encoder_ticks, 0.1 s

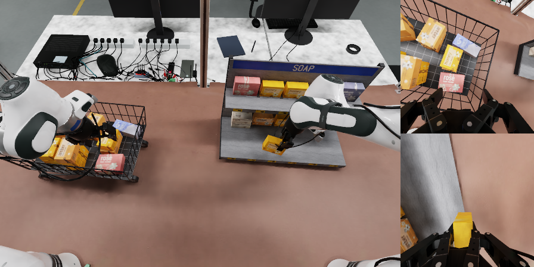R joints 16 7 1 -127 17 128 109, 483 -324 162, -15 19 -97, -96 21 19, 34. L joints -12 -33 -9 -149 -12 129 -25, 398 360 312, 20 -16 -97, 17 -97 20, 89. Camera -6 10 1011, 54 1 -84, 2 -100 0
2231,2122,2060,604,2244,3505,3288,34,1911,1669,1944,354,1907,3519,1766,89

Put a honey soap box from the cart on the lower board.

2224,2084,2042,546,2151,3563,3268,0,1934,1621,1975,314,1951,3491,1825,89
